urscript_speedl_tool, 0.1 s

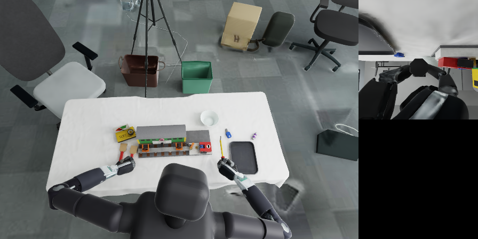R 272 1141 325, -4 47 88, -100 0 -5, 19, tips 17 20 127, 21 70 146, 6 39 86, -11 34 83, -29 33 81. L -264 1163 338, 17 59 79, 98 0 -20, 12, tips -34 16 128, -32 63 143, -11 34 85, 6 36 82, 22 39 80. Camera 1197, 1 89 46, 100 -2 0

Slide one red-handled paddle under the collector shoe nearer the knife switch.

speedl(in_tool([0.000, 0.000, 0.000, 0.00, 0.00, 0.00]), a=5) # right
rq_move(255) # right
set_thumb([0.000, 0.000, 0.000]) # right
set_index([0.000, 0.000, 0.000]) # right
set_middle([0.000, 0.000, 0.000]) # right
set_ring([0.000, 0.000, 0.000]) # right
set_little([0.000, 0.000, 0.000]) # right
speedl(in_tool([0.062, 0.008, -0.087, 0.00, 0.00, 0.00]), a=5) # left
rq_move(255) # left
set_thumb([0.000, 0.000, 0.000]) # left
set_index([0.000, 0.000, 0.000]) # left
set_middle([0.000, 0.000, 0.000]) # left
set_ring([0.000, 0.000, 0.000]) # left
set_little([0.000, 0.000, 0.000]) # left
